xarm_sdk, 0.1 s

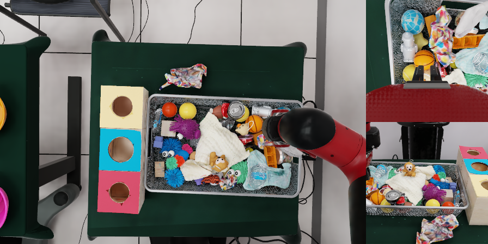R 638 -247 151, 0 0 -100, -100 -1 0, 10. Camera 675 33 1031, -1 -1 -100, -3 -100 1
arm.set_servo_cartesian([638.0, -247.2, 150.7, 179.9, 0.0, -89.7])
arm.set_gripper_position(185)

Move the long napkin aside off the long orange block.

arm.set_servo_cartesian([628.7, -258.5, 147.7, 180.0, 0.0, -89.8])
arm.set_gripper_position(844)
